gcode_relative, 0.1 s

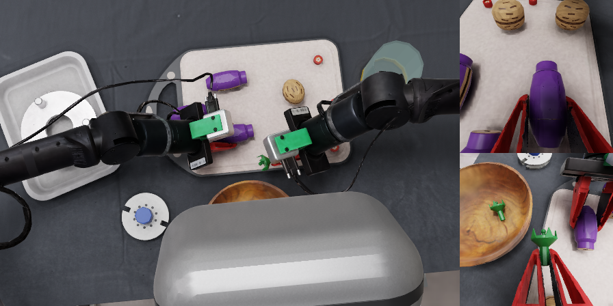R 301 -63 79, -15 64 -75, 97 23 0, 8. L 360 18 25, 6 -76 -65, -100 -8 0, 33. Camera 154 39 1038, 17 -2 -99, -12 -99 0

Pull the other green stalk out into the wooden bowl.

T1 G91 G1 X-22.6 Y9.1 Z0.9 A0.5 B0.1 C2.6 S0.0
T2 G91 G1 X0.0 Y0.0 Z0.0 A0.0 B0.0 C0.0 S26.4
